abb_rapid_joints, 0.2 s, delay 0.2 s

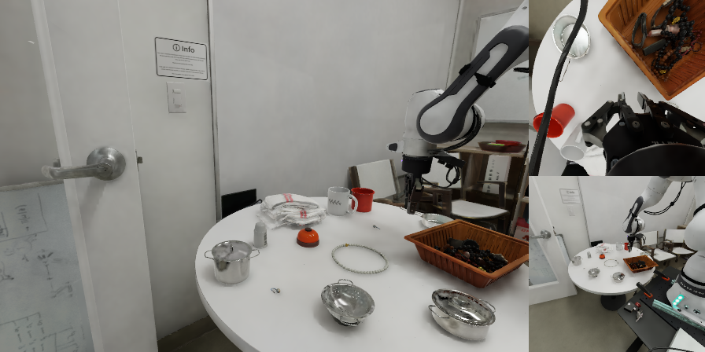R joints -27 37 4 -111 -6 149 -41, 568 -237 110, 0 -1 -100, -39 92 -1, 30. Camera 430 639 403, 61 -75 -25, -78 -63 1
MoveAbsJ [-27.0,36.9,4.3,-111.4,-6.1,148.5,-40.6], vmax, fine, tool0;
g_MoveTo 30.0;

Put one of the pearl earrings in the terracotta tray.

MoveAbsJ [-26.1,51.2,4.2,-89.9,-4.9,141.0,-38.6], vmax, fine, tool0;
g_MoveTo 30.5;
